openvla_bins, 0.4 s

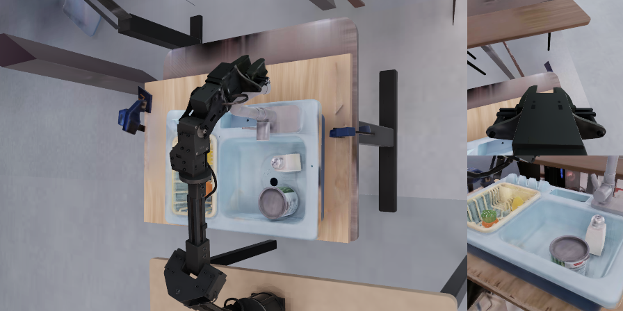R 30 -144 685, 56 -64 52, 79 23 -56, 21. Camera 820, -58 -1 -82

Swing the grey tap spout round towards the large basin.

134 126 135 124 126 131 110
